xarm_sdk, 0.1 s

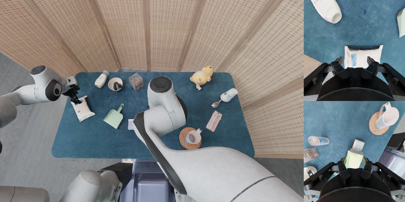R 402 -29 230, 0 0 -100, -92 -40 0, 58. L 530 558 90, 0 0 -100, -83 -56 0, 84. Camera 213 -18 869, 39 4 -92, 7 -100 -1
right.set_servo_cartesian([401.8, -29.3, 230.3, 179.9, -0.1, -66.4])
right.set_gripper_position(578)
left.set_servo_cartesian([529.7, 558.0, 90.4, 179.8, -0.2, -55.8])
left.set_gripper_position(836)

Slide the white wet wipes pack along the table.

right.set_servo_cartesian([401.7, -29.4, 230.4, 179.9, -0.1, -66.4])
left.set_servo_cartesian([536.6, 531.4, 79.4, 179.9, -0.2, -55.7])
